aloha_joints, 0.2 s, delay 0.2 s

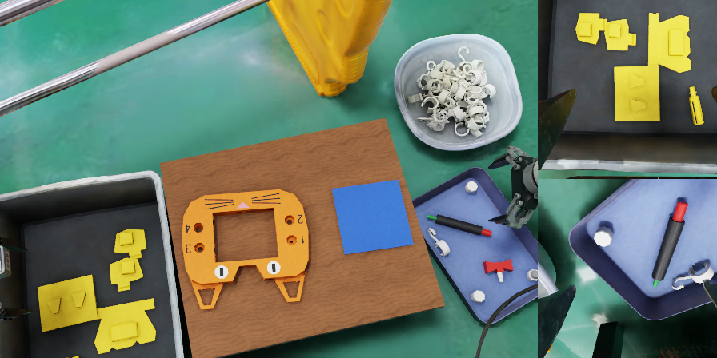R joints -62 51 30 76 148 3 71, 394 -421 111, 18 25 -95, -95 30 -10, 100. L joints 42 -24 8 -74 -7 -9 72, 388 397 208, 0 -45 -89, -100 -1 0, 101. Camera 114 61 1193, 35 -8 -94, -21 -98 0
[0.735, -0.414, 0.140, -1.284, -0.122, -0.166, 1.251, 1.00, -1.088, 0.882, 0.530, 1.328, 2.580, 0.047, 1.239, 0.99]

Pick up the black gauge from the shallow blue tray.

[0.735, -0.414, 0.140, -1.284, -0.122, -0.166, 1.251, 1.00, -1.157, 1.008, 0.730, 1.180, 2.591, -0.019, 1.241, 0.99]
